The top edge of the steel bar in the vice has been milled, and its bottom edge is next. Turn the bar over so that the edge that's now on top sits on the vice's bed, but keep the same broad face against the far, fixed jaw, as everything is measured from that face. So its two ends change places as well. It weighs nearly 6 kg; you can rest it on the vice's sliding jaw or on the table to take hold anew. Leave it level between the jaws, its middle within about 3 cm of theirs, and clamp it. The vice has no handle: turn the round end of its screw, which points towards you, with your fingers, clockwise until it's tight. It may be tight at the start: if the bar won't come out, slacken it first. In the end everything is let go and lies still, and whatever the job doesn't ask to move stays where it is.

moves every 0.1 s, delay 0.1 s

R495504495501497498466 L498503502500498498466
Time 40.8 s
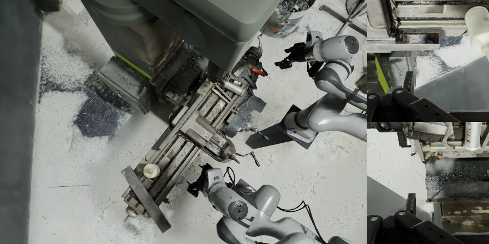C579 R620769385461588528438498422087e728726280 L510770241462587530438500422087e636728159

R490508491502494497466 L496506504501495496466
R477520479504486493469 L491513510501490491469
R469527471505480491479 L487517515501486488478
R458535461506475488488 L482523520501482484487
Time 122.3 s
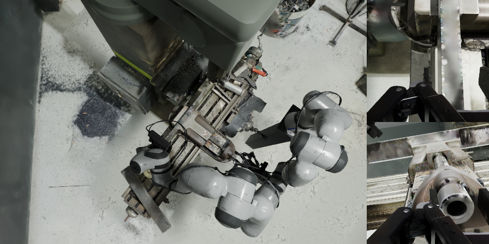C579 R574850266421499561561507579046e638738264 L473833287534582546579500439053e546715221

R498499499504499496500
hold
hold
hold
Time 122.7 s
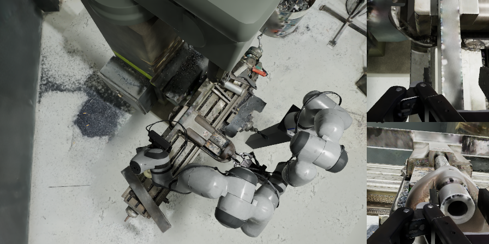C579 R574849266421499561561492579046e638738264 L473833287534582546579500439053e546715221

hold
hold
hold
hold
R500500500499500501460
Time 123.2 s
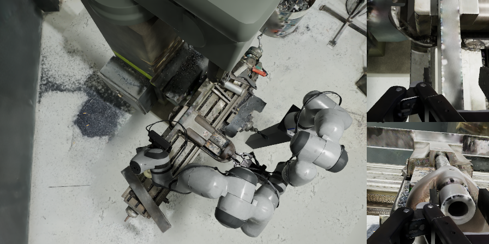C579 R574849266421500561561492579046e638737265 L473833287534582546579500439053e546715221

R500500500498500501460
R500500500482500514460
R501500503465501526466
R501500503460501531466
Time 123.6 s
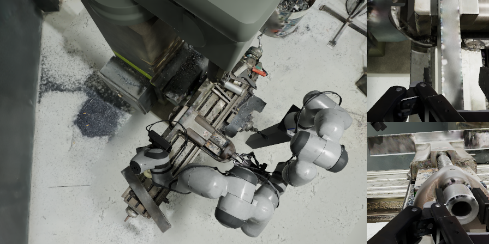C579 R573849265420500560560516579034e638737265 L473833287534582546579500439053e546715221

R501500503460501530466
R501500502461501530490
R501500502461501530490
R501499502460501531490
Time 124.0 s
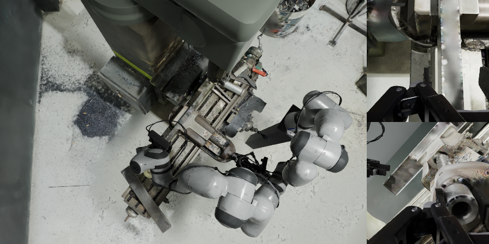C579 R573850265420501560537579548034e639737264 L473833287534582546579500439053e546715221

R501499502460501531490
R501499502460501531490
R500499501460501531490
R500499501461501531490
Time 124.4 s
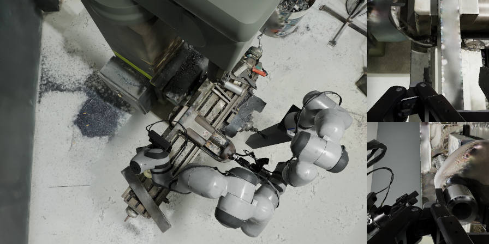C579 R573850265420501561494599491034e639737264 L473833287534582546579500439053e546715221

R500498501461501531490
R500498501460501531490
R500497501460501531490
R501497501461501531490
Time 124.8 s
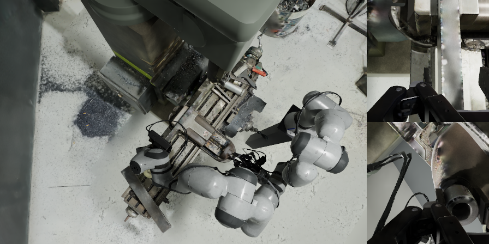C579 R573850265421501561455565439034e639738263 L473833287534582546579500439053e546715221

R501497501461501532490
R501496502478500519490
R501496502495500505490
R501496502
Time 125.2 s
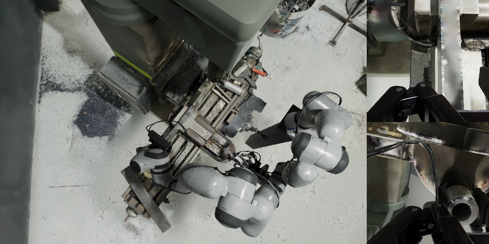C579 R573850265420501561441518422034e640738263 L473833287534582546579500439053e546715221

R501496502
R501496502
R501496502
R501496502
R501496502
R501496502
R501496502
R501496502
R501496502
R501496502
R501496502500501502520
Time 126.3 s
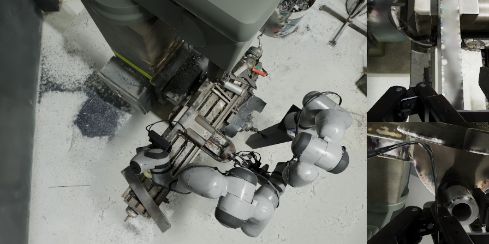C579 R573850265420502560441518421034e640738263 L473833287534582546579500439053e546715221

R501496502500501502520
R501496502500501502520
R501499500500500500514
R500501498500499500505
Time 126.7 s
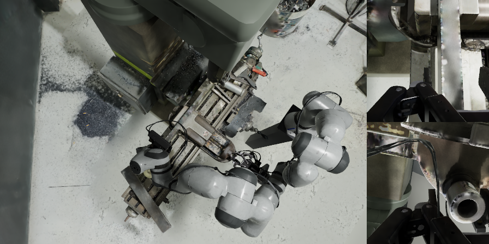C579 R573849266421500561440517422051e640737263 L473833287534582546579500439053e546715221

hold
hold
hold
hold
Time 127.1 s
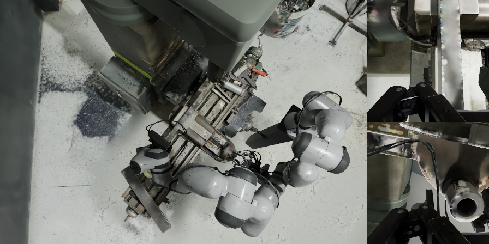C579 R573849266421500561440517422054e640737263 L473833287534582546579500439053e546715221

hold
hold
hold
R503500498
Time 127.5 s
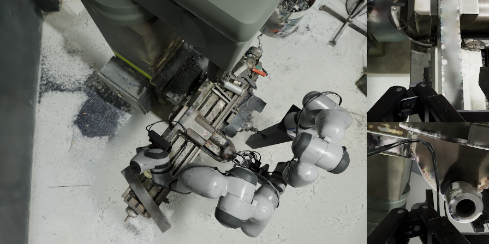C579 R573849265420500561440517422054e640738263 L473833287534582546579500439053e546715221

R507500495
R511500493
R511500493
R509500494
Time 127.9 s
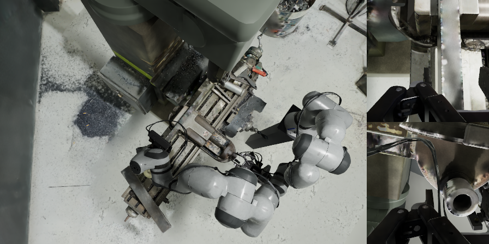C579 R576849263420500560441517421054e641738262 L473833287534582546579500439053e546715221

R507500496
R507499496
R505499498
R505500498
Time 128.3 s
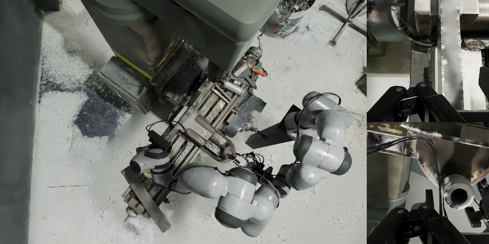C579 R578849261420500560441517421054e642738261 L473833287534582546579500439053e546715221

R505500497
R506500496e508499495
R505499498e508499496
R502500500
